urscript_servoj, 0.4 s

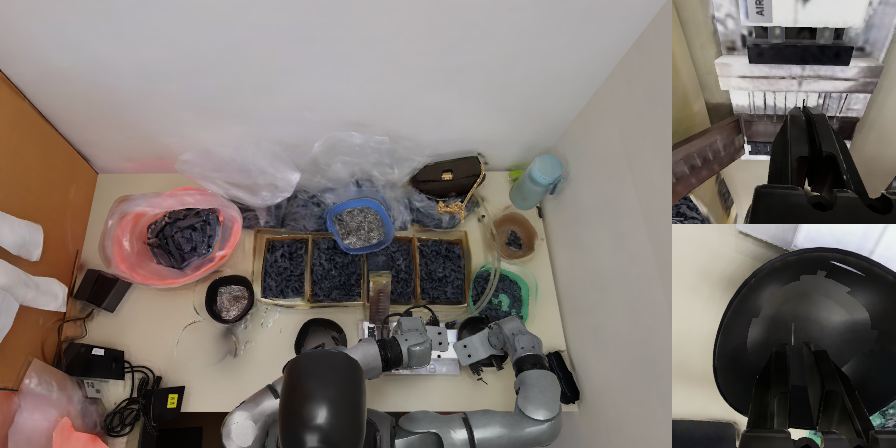R joints -43 -91 62 12 -4 -23 51, 196 -334 27, 0 1 -100, 94 34 0, 10. L joints -110 -35 -93 69 -55 73 -44, 191 -141 39, -1 0 -100, -100 -2 1, 1. Camera 26 -4 1120, 39 1 -92, 3 -100 0
servoj([-0.7423, -1.5864, 1.0869, 0.2034, -0.0741, -0.4067, 0.8899]) # right
rq_move(225) # right
servoj([-1.9134, -0.6125, -1.6294, 1.2071, -0.9674, 1.2767, -0.7668]) # left
rq_move(252) # left

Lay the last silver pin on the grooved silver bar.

servoj([-0.7406, -1.5839, 1.0895, 0.2093, -0.0842, -0.4169, 0.8848]) # right
rq_move(223) # right
servoj([-1.9134, -0.6097, -1.6255, 1.1997, -0.9674, 1.2767, -0.7617]) # left
rq_move(255) # left
